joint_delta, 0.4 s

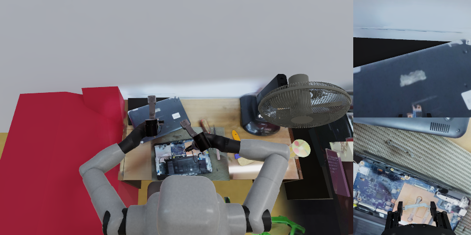R joints 72 37 -99 -108 132 38 -62, 354 -75 36, 17 9 -98, 48 -88 0, 51. L joints -50 35 68 -93 -115 28 69, 505 133 49, 47 -2 -88, 6 -100 5, 45. Camera 50 43 1223, 38 -3 -92, -2 -100 2

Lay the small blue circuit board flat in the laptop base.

R502499499502500500501512 L489501518506495491492485
